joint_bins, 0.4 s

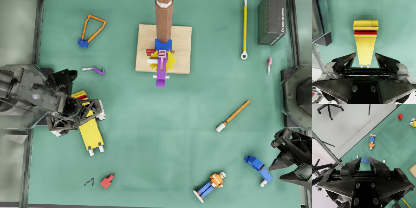R joints 46 -34 49 1 40 -2, -209 -263 181, -42 39 -82, 68 73 0, 28. L joints -14 -5 56 -8 38 -119, -76 248 29, -9 -2 -100, 36 -93 -1, 70. Camera -154 8 795, 17 3 -98, 1 -100 -3

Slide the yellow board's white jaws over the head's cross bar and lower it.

128 128 128 128 128 128 94 127 135 130 126 119 129 245
